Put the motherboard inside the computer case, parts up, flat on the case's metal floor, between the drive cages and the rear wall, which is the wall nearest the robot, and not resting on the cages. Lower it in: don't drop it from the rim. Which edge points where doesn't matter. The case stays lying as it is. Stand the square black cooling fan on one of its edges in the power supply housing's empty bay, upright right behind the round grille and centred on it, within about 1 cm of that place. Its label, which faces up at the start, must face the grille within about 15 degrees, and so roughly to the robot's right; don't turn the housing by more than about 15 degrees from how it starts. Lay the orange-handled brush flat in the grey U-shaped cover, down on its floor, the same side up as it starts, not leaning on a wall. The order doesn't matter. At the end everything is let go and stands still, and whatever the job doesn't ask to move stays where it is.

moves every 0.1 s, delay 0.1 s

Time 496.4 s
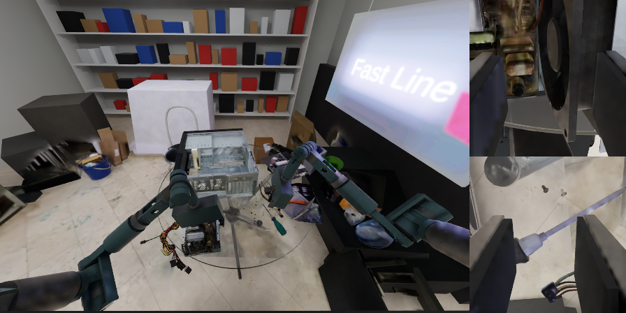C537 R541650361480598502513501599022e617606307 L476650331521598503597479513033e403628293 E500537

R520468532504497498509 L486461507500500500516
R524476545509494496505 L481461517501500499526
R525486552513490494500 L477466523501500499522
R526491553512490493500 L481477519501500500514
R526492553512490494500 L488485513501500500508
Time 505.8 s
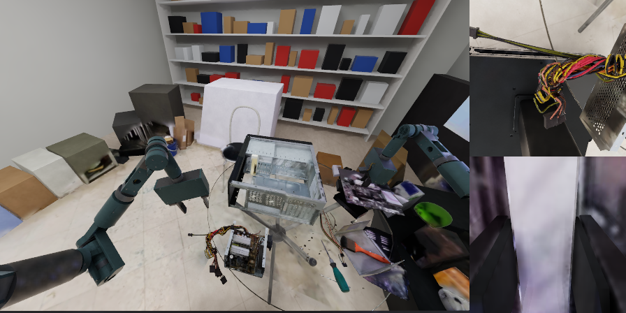C537 R652638381500600503548498588019e653585296 L462632341521598503597478512079e398621304 E500537

R488469502498522501490
R483473502498522500490
R474478503499522500490
R467481504500522500490
R458487504500521500490e479507514
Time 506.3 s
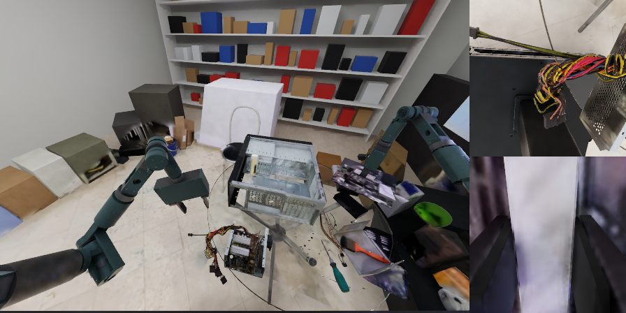C537 R642627382500600500578500563019e647582302 L462632341521598503597478512079e398621304 E500537

R452491505500521500490e475511515
R445497505500521501490
R443501505500520501490
R440502505500520500490
R440502504500520500490
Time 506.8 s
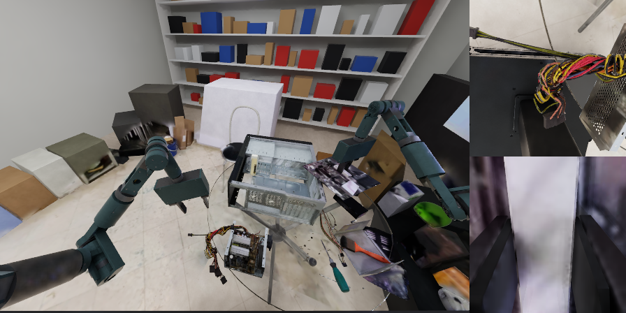C537 R614626385501600500597499526019e633587310 L462632341521598503597478512079e398621304 E500537

R440502504501520501490
R440502504500520501490
R440502504500520501490
R439502504500520500490
R441501504500519500490
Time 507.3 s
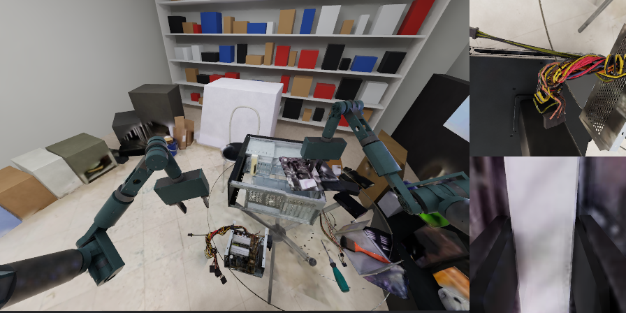C537 R584627387501600499599499485019e614590316 L462632341521598503597478512079e398621304 E500537

R442501504500519501490
R456501503500514501490e463501504
R470500501500509500490e472501502
R484500500500504501490
R495500500
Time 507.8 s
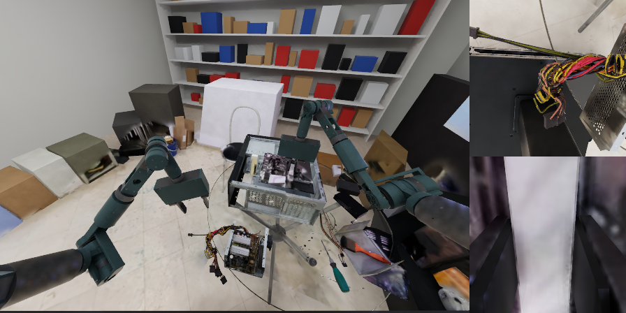C537 R564628389500600500593500464019e598589319 L462632341521598503597478512079e398621304 E500537

hold
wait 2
R502504504
R505509509500498500490
R504521506
R502531502
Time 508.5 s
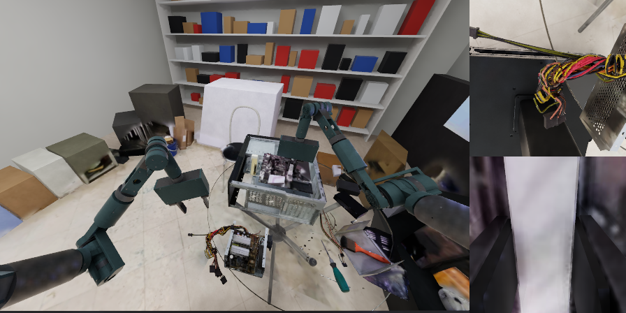C537 R565634391500600500594500465019e597592318 L462632341521598503597478512079e398621304 E500537

R501540499
R500544498
R500545498
R500545498
R500543498
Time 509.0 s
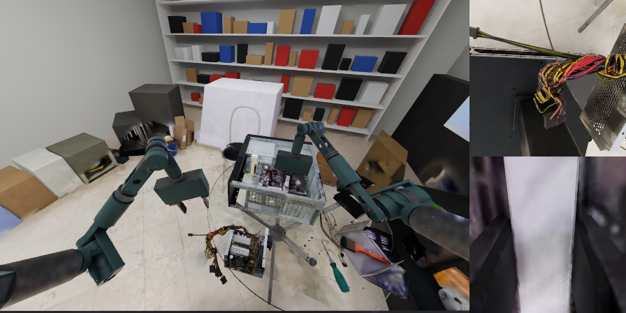C537 R565654391500600500594500465019e598599315 L462632341521598503597478512079e398621304 E500537

R500544498
R501537498
R500529498
R500520499
R500513499
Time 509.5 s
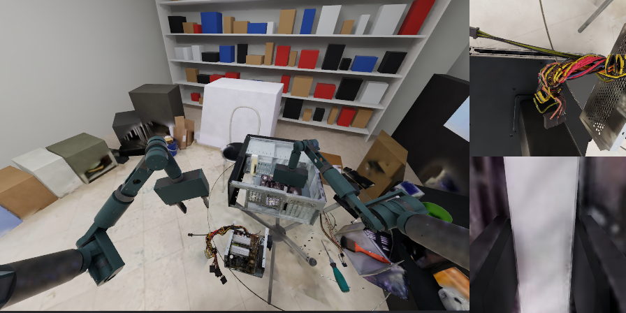C537 R566672390500600500594500465019e597605312 L462632341521598503597478512079e398621304 E500537

R500510500
R500509499
R500505499
hold
hold
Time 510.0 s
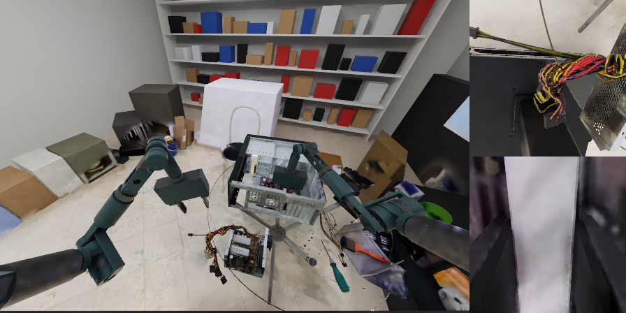C537 R566673391500600500594500466019e596605311 L462632341521598503597478512079e398621304 E500537

hold
R500501500500500500522
R500502500500500500522
R499501499500500500512
hold
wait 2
